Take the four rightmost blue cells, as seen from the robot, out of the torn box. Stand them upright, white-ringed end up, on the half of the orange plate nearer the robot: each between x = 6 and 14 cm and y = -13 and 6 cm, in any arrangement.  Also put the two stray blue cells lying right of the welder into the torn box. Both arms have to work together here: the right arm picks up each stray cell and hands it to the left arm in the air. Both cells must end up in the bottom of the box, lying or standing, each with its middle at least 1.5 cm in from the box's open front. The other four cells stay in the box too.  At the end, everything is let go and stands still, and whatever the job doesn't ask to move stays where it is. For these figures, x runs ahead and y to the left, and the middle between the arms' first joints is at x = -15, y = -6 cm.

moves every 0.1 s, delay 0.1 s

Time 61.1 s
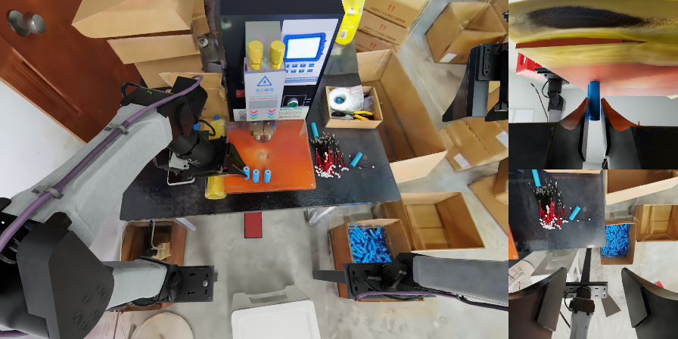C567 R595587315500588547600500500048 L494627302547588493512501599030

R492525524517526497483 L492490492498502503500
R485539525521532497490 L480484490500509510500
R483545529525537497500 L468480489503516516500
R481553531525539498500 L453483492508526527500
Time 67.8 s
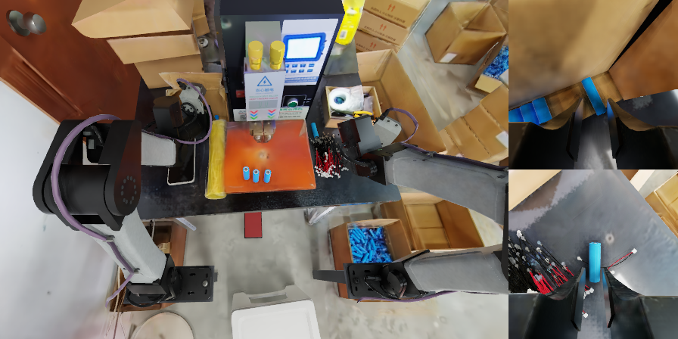C567 R577657326543571556580499440022 L469656359543542580590479463031

L498502500
L499502499
L499502499
L499502499
hold
L499502499
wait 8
R500500500500501500477 L500501499499500501469
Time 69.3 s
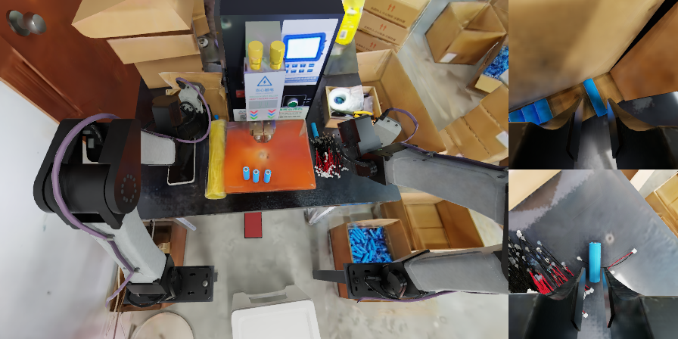C567 R577657326543571556580499440022 L469656360543542580590478463031

R501500500500501500477 L500501499499500501469
R501500500500500500487 L498502499499499501483
R501500500500500500487 L498503499499499501486
R500500500500500500487 L498503499499499501486
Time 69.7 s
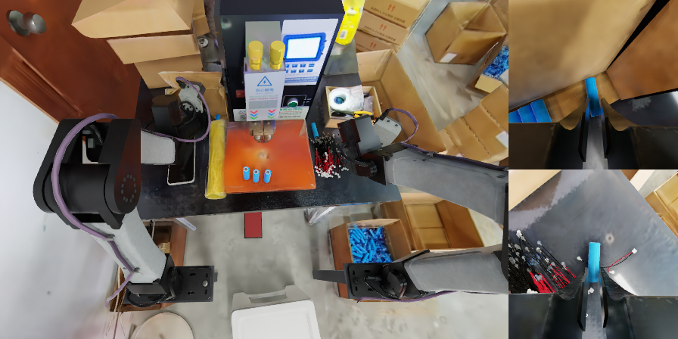C567 R577657326543571556580499440014 L470655360544542579590477462014

L498502499500499501486
L498502499
L498502499
R501494497498500499490 L497500497
R502487495497500499490 L495497494
R502469496500493494490 L493492486499500505490
R500450499503486491490 L490488477497502510490
R496432500511473485490 L482478460489501514490
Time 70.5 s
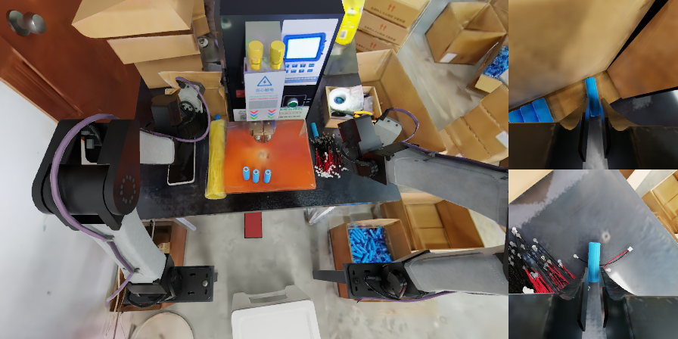C567 R578654325543571556582495443014 L467655358542545579591480463014

R493424498516463480490 L478466448482501516490
R492428490518458476490 L477451442478494515490
R493433488519457474490 L477441441476488515490
R486437489520457475490 L483437440474480514490
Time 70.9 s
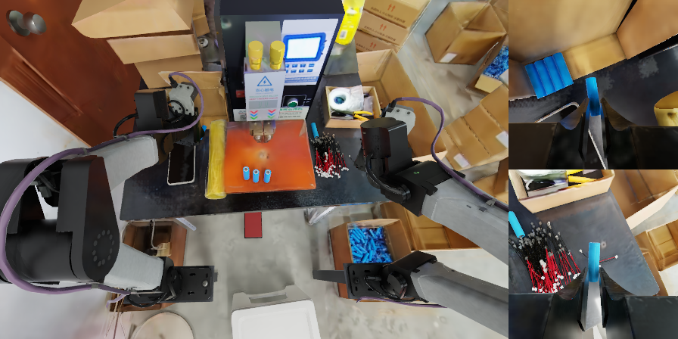C567 R577633321528553580596487475014 L458644343528567569595489472014

R478439489521456476490 L488439434472473513490
R467444488522456477490 L498444432471468508490
R460448486523456477490 L502448431471463503490
R448454483524456478490 L505455438473458495490
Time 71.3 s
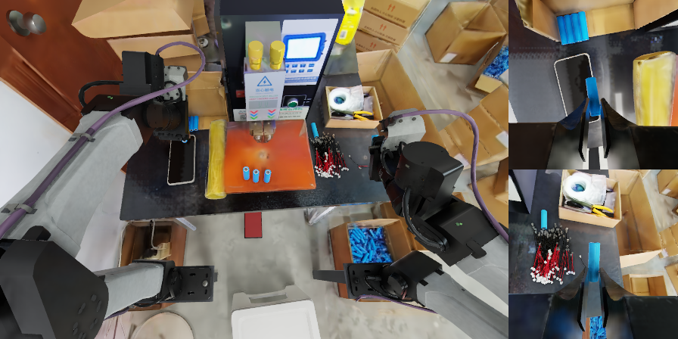C567 R570619316500534594594467511014 L456625328502585552600498499014

R441457481525457479490 L508461444475455489490
R433460478525456480490 L512471449475452484490
R431461476526456481490 L516479454475451481490
R429463473527455482490 L521482459476451479490
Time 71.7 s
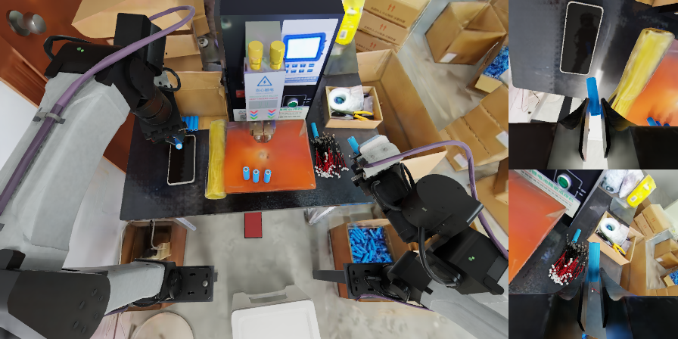C567 R552611309463520591572444541014 L457614316493595530591494541014

R428463470527455483490 L525481464478451477490
R429462469527455484490 L536485473480452471490
R430463468526456485490 L547489482482453467490
R433459472523462489490 L561496491484455462490
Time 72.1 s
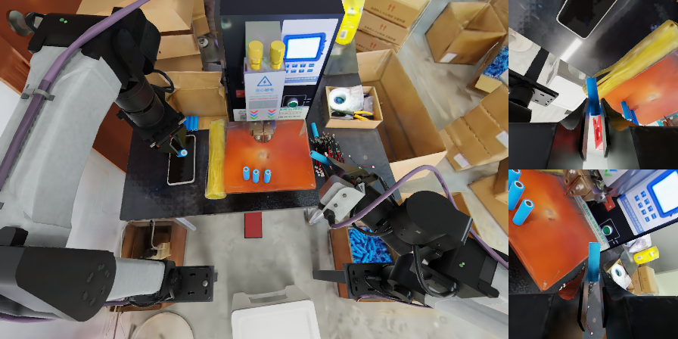C567 R532610300432520570534424555014 L462611308502600509562492578014

R435450475522467494490 L571501499485457458490
R444448481516477501490 L572509499484462459490
R454452486511486506490 L570510502487466462490
R471459491508493508490 L556508502493476472490
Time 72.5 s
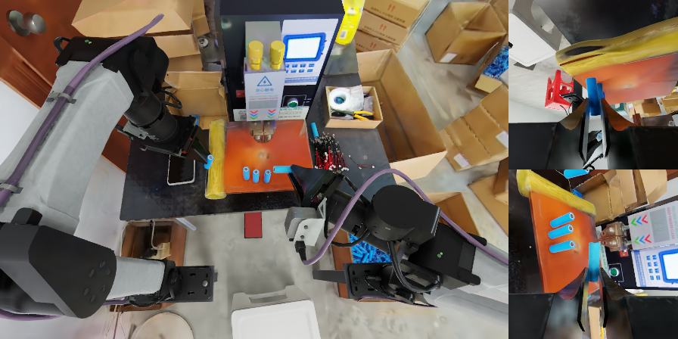C567 R514608295418525552508416554014 L477619305529595495525497597014

R484461495507496510490 L542506500497484481490
R493462500507499511490 L529503499500491488490
R495463501507499511490 L522505497501495492490
R495464501506499510490 L520501496501497492490
